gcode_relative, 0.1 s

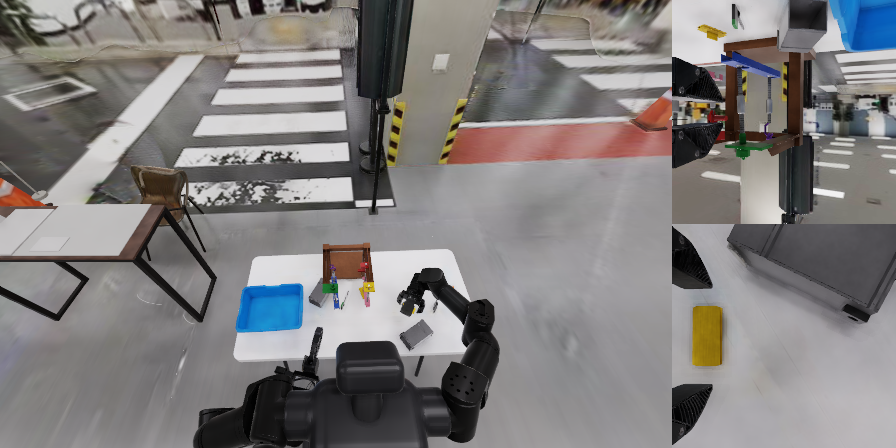R 485 -293 49, 1 -1 -100, 53 85 0, 82. L 325 144 207, 97 -24 0, 0 1 100, 18. Camera -84 47 1376, 65 1 -76, -2 -100 -3

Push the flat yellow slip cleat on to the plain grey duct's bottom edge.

T1 G91 G1 X0.9 Y0.1 Z-4.8 A0.0 B0.0 C0.0 S83.7
T2 G91 G1 X0.0 Y0.0 Z0.0 A0.0 B0.0 C0.0 S18.3
